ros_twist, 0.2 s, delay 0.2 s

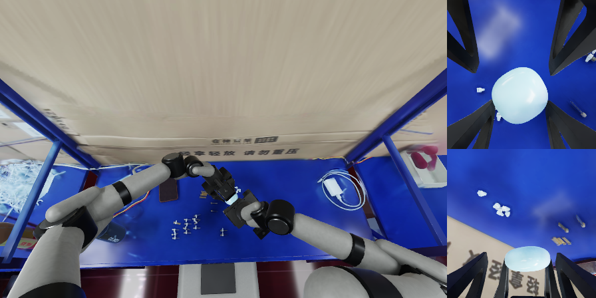R 331 -81 99, 52 16 -84, -59 78 -21, 65. L 364 -50 86, -37 -49 -79, -60 77 -20, 48. Camera 139 -16 800, 51 -3 -86, -3 -100 1

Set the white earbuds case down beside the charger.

right_twist: {linear: {x: 0.000, y: -0.004, z: 0.001}, angular: {x: 0.01, y: 0.01, z: 0.00}}
right_gripper: {position: 0.066}
left_twist: {linear: {x: 0.000, y: 0.000, z: 0.000}, angular: {x: -0.01, y: 0.03, z: -0.01}}
left_gripper: {position: 0.038}
